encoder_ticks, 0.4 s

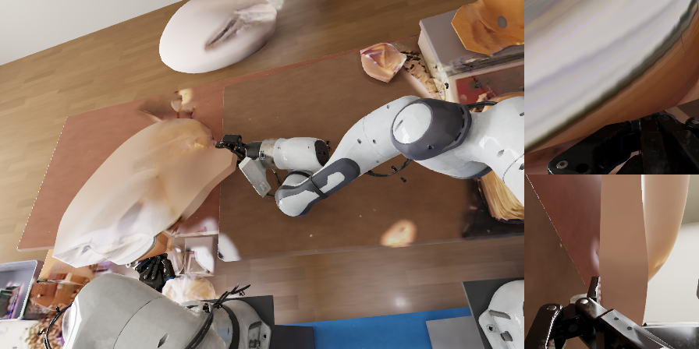R joints 10 100 50 -74 -57 211 74, 510 347 96, 32 92 -22, 25 15 96, 88. L joints -28 -67 142 -146 -34 134 -17, 230 534 90, 97 -24 -5, -24 -97 0, 0. Camera -3 -2 856, 46 25 -85, -3 -95 -30
2159,3189,2620,1210,1395,4448,2892,88,1729,1282,3668,388,1665,3574,1857,0

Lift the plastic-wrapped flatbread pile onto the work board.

2183,3189,2604,1247,1379,4449,2938,84,1742,1288,3658,380,1667,3541,1851,0
